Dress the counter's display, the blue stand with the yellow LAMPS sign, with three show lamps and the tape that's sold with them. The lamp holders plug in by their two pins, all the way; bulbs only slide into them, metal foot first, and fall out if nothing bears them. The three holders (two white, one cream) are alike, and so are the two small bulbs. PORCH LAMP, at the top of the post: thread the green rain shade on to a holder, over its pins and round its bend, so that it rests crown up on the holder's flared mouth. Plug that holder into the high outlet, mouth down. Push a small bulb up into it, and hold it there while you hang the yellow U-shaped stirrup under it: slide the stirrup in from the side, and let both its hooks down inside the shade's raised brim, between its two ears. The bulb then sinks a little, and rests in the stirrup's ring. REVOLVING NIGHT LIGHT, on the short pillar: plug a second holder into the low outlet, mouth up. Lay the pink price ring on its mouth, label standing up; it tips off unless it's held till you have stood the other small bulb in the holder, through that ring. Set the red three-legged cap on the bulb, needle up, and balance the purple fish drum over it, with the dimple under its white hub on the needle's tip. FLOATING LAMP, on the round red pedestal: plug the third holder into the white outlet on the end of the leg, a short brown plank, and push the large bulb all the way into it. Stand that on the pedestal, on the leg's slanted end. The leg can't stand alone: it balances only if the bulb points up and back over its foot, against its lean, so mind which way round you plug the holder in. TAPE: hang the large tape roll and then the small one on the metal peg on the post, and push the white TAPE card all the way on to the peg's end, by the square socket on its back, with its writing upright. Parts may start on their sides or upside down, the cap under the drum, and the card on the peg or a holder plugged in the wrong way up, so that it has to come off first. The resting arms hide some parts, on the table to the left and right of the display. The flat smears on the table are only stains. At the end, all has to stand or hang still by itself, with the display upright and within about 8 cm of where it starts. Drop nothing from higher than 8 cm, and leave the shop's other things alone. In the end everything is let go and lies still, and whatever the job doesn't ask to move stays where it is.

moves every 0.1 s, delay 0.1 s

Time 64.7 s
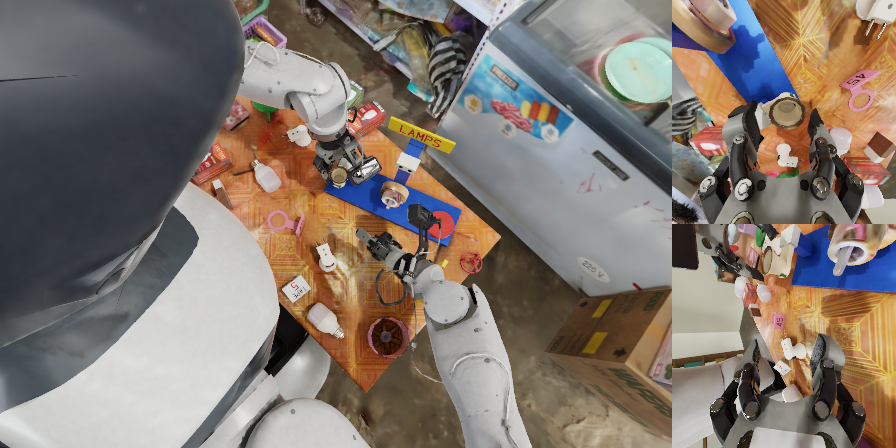C574 R521698303441552562566575499073e557624197 L509703343517596479418502443063e423624369

R488505481496485489500
R488505481496485490500
R487505481496484490500
R487505482497484490500 L497487502
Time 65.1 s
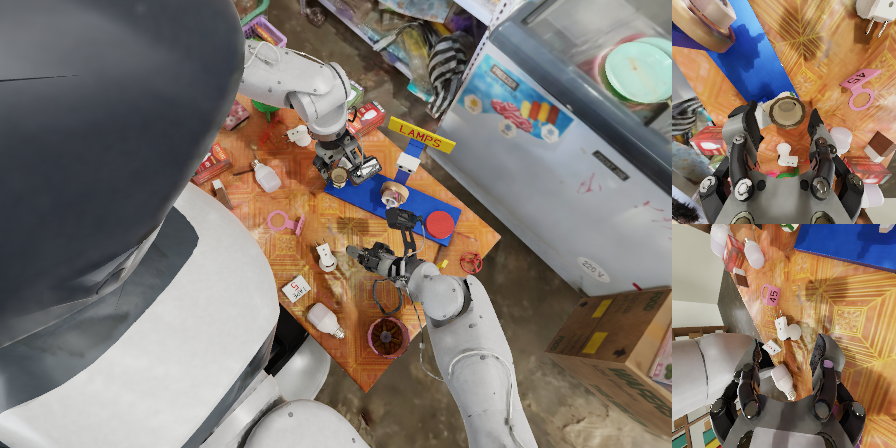C574 R517701295439565545576564510073e558623198 L509703343517596479418502443063e422621370

R486505483497484490500 L495475505e495481508
R486506482496484490500e500503504 L495471506501499501509e495479509
R485505482496484490500e500504504 L494474504502498502509
R484504482497484490500 L490485492504493505505
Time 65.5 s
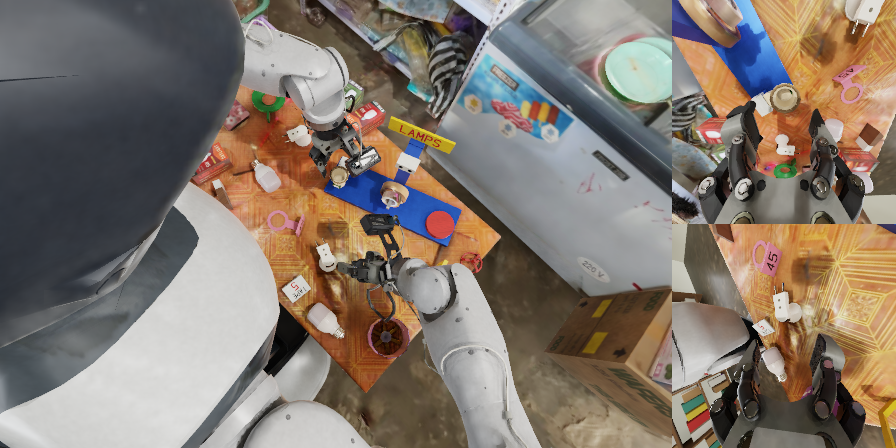C574 R512704287442577526581553525073e559622200 L506693344515597479419500441070e421617371

R484505481497484490500 L487494484506489507500
R485505482497484490500 L484501475506489509500
R486505482496484490500 L484503473506489510500
R485505481496484490500 L484506472506489510500e522493496
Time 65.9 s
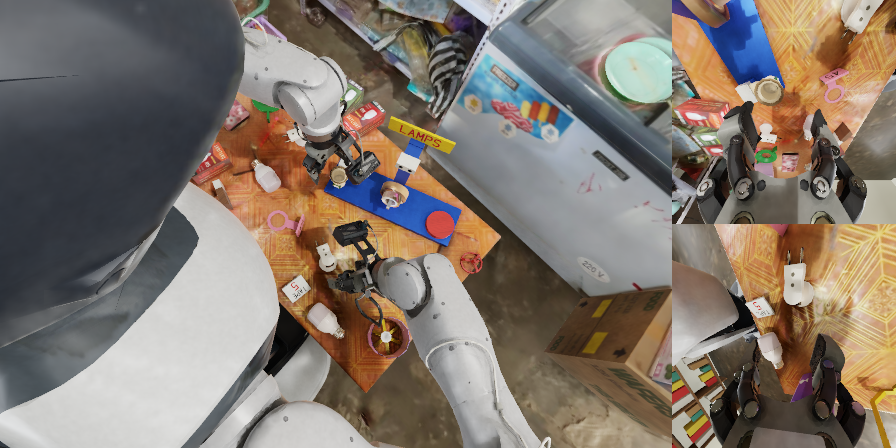C574 R508707279450586509581542540073e559623204 L500692338506599491433497426071e425615371

R485505482496483491500 L484509472507488510500e525491495
R485505481496483491500 L483513475508488511500
R485505482497484490500 L483517473507489511500
R485504483497485491500 L485520475506490509500
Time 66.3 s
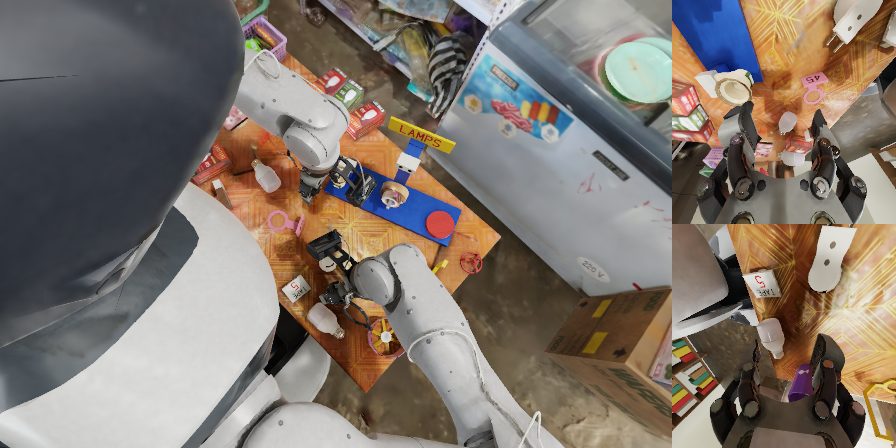C574 R503709272464593494576533556073e560625210 L494697328492600501449497414071e434614368

R487503485497487493500 L487520480505491508500e525497489
R490503488498489494500 L489517485504492507500e524491491
R493502493499494497500 L496508495503496504500
R494501495499495498500 L497507495502497503500
